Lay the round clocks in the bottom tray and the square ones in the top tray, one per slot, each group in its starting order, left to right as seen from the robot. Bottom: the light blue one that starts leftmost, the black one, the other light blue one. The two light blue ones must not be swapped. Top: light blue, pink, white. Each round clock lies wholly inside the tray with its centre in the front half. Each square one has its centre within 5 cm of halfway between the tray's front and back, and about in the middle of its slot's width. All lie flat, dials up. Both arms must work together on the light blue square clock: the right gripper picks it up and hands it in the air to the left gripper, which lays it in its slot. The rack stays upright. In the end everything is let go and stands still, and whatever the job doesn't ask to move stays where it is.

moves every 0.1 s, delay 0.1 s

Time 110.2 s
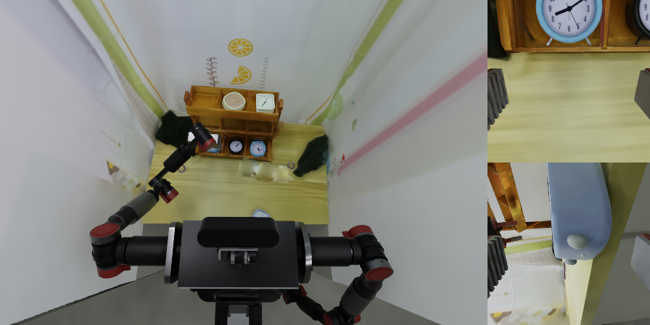C572 R530808259470511595502599489069e582736182 L461773361502599516599500490070e417732304

R504502501e501503503
hold
hold
hold
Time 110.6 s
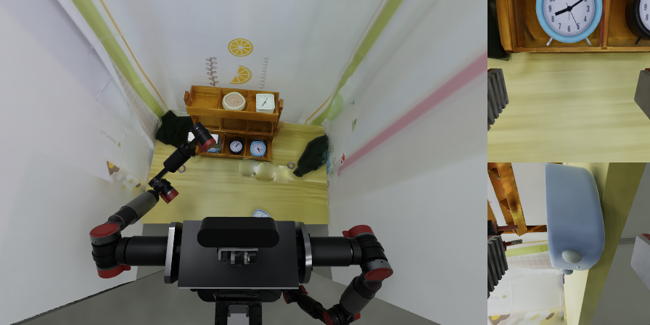C572 R532809259472510595503599490069e582737183 L461773361502599516599500490070e417732304

hold
R498501506
R495502511
R494503512501500501500
R493503512
R493503513
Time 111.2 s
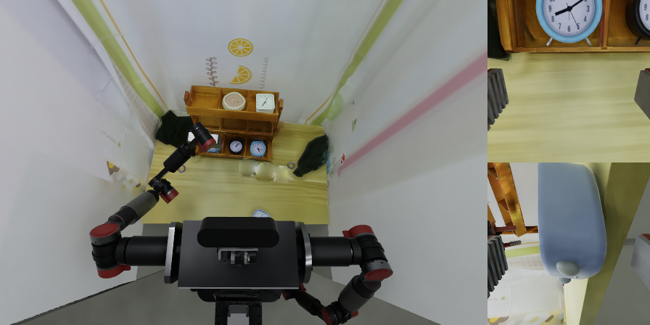C572 R530810263472510595503600491069e581739185 L461773361502599516599500490070e417732304

R494502513
R496501509
R498501505
R499500502
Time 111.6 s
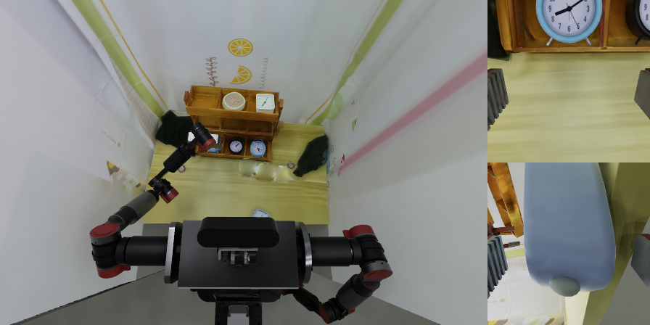C572 R528811267472509595502600491069e580741187 L461773361502599516599500490070e417732304

hold
R500500500500500500486
R500499500500500500486
R500499500500500500480
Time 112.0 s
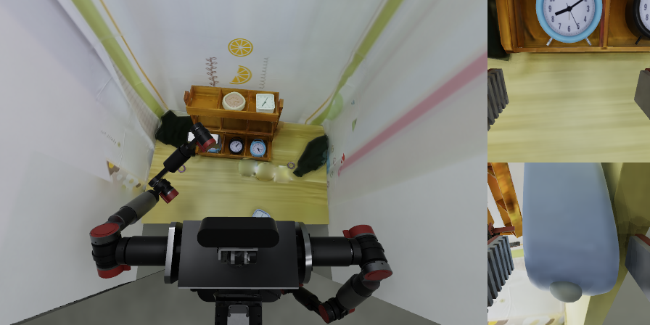C572 R528811268472509595502600491060e580741187 L461773361502599516599500490070e417732304

R500499500500500500484
R500499500500500500472
R500500500500500500477
R500500500500500500482
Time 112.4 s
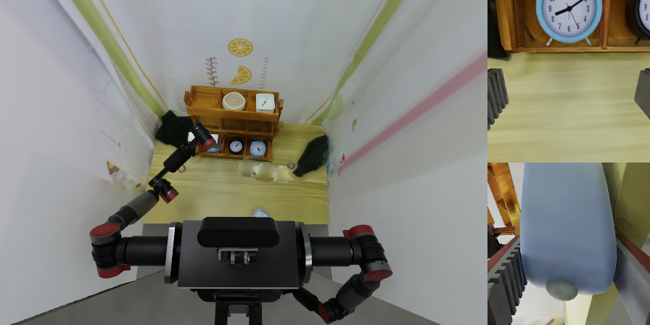C572 R528811268472509595502600491041e580740187 L461773361502599516599500490070e417732304

R500499500500500500482
R500500500500500500482
R500491501
R500482501
R501472513
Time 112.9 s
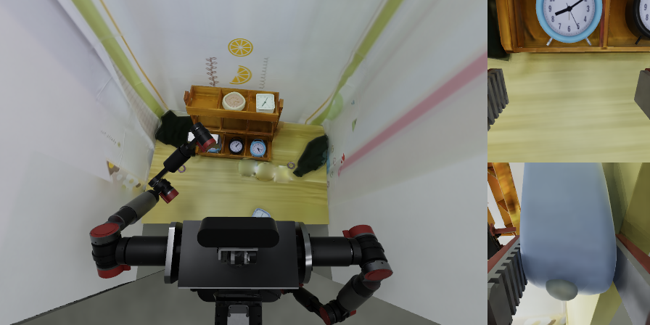C572 R528808268472510596502600491041e581739185 L461773361502599516599500490070e417732304

R500466525
R500480515
R500495504
hold
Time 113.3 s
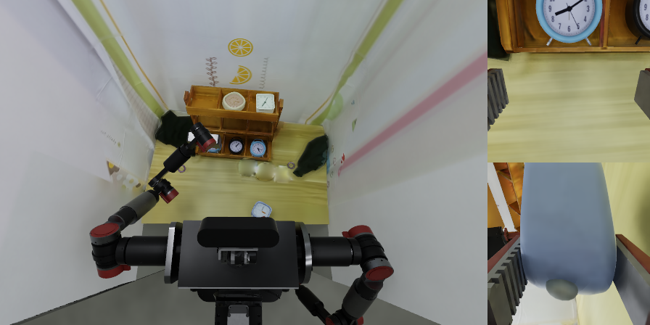C572 R528798275472509596502600491041e583733179 L461773361502599516599500490070e417732304

hold
hold
R500496507501501500490e499500500
R499485527502504499490e495502503
R498470549503506498490e491504505
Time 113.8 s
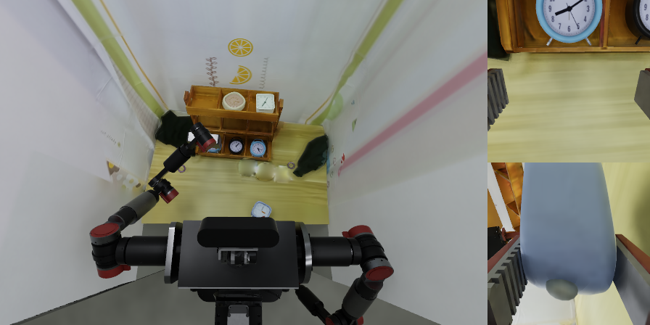C572 R528797278473509596503600491041e582734180 L461773361502599516599500490070e417732304

R497454564504508499490e487506508
R497443568505508501490e485507510
R498436562505506503490e485507510
R499440549503504503490e487505508
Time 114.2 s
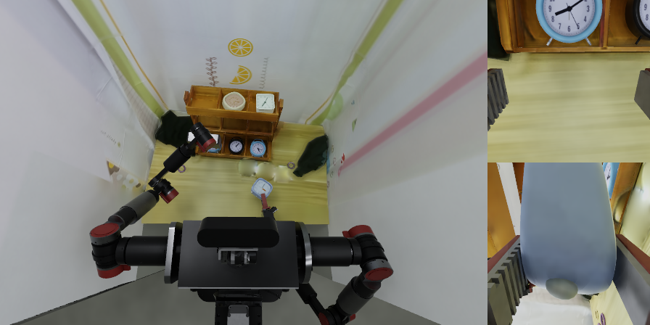C572 R527777304483503599503600497041e577736183 L461773361502599516599500490070e417732304

R499446537503503503490e489504507
R499465521502501502490e493503505
R500486508e497501502
R500498502
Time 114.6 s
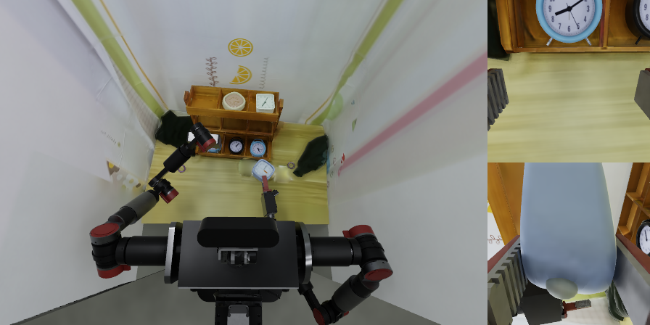C572 R527758317487499599500600501041e574738186 L461773361502599516599500490070e417732304

hold
hold
hold
L506504496499501497500e500503497
L522514484496505490500e501512490
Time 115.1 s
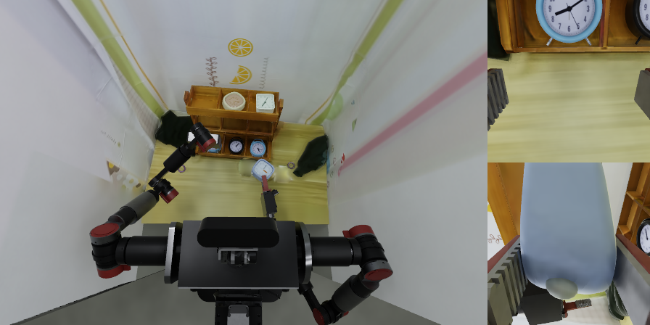C572 R527758317486499599500600501041e574737186 L461773361502599516599499490070e417733303

L542525468492510482500e502522479
L560529453489512473500e502530469
L570523442488511466500e502534459
L574510436488509460500e503537448
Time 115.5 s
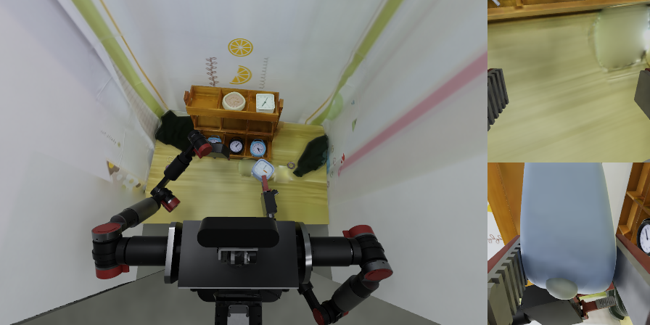C572 R527758317486499599500600501041e574737186 L481782346535594501591466477070e417742293

L570493440490505457500e504535441
L561476448492498455500e504531434
L545464461493491457500e503525430
L525459477494486461500e504518431
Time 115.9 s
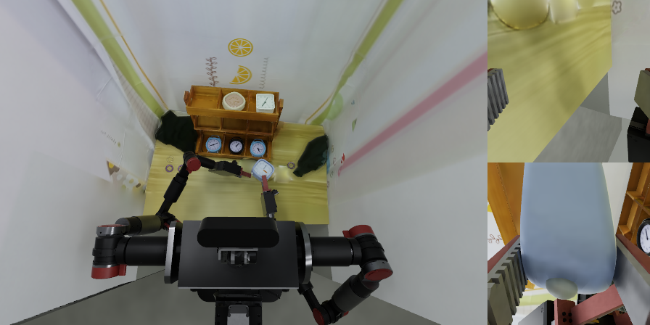C572 R527758317486499599500600501041e574738186 L509776322584553490551416482070e418756268

L506463491495483468500e504510436
L494464500496481472500e503505441
R500503499 L486472505497482478500e502501451
R501504500500500496490 L484478507498484484500e502499462
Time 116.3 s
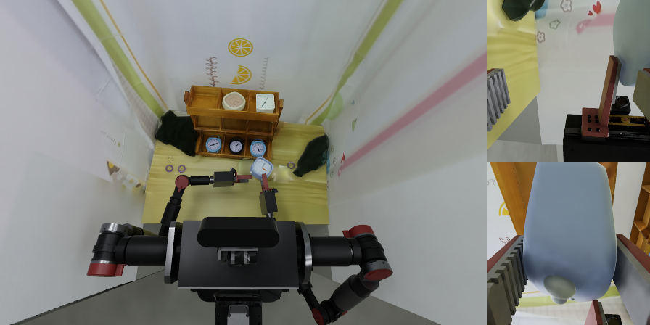C572 R525753318486495599493600504041e573738186 L511767317598518507518402496069e419761244

R507519499497501492490 L500500500500500500500
R504510500499501494490 L500500500500500500500
R505511500498500497490 L493472514503489487500
R501506499 L499491503500496495500
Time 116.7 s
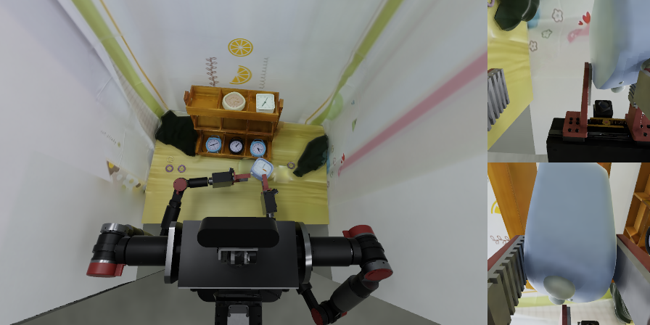C572 R527757318487498599500600502042e572737186 L510762320598509515510401495069e420760240

L501502499
Le495501500
Le495501500
hold
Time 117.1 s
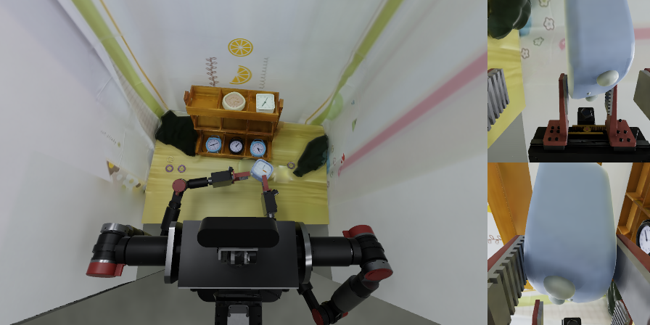C572 R527758317487499599501600501042e573737185 L510761320598507517508400495069e421760238

hold
hold
L499490500498494501500
L498481500496488503500
L503488500497491502500
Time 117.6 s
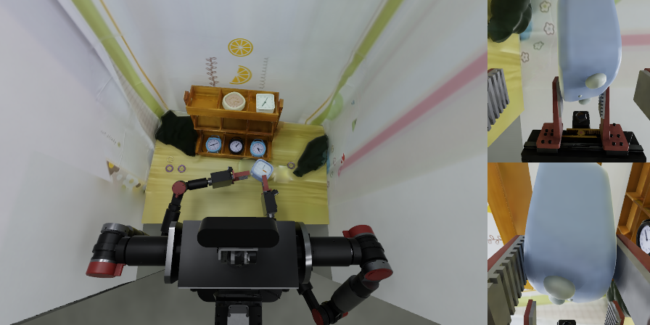C572 R527758317487499599500600501042e573737185 L509758320597509523510400497069e422760236

L506497502499495501500
L506499502499497501500
L505498502499498500500
L505499502
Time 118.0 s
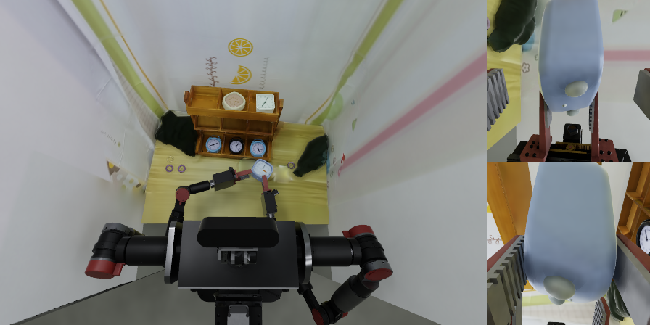C572 R527758317487499599500600501042e573737185 L511756321595511530512401501069e428758230

L505500501
L505501501
L504500502
L504500501
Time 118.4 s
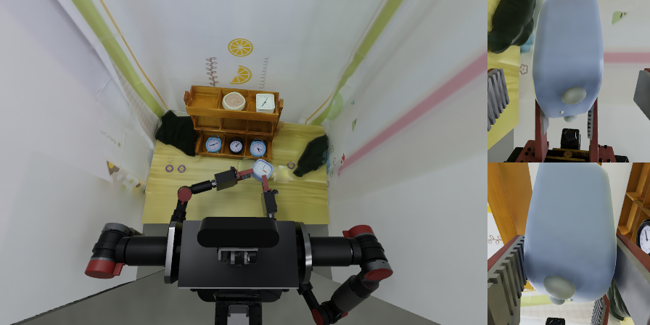C572 R527758317487499599500600501042e573737185 L513756322595511531511401501069e430757230

L504500501
L503500501
L502500501
L502500501
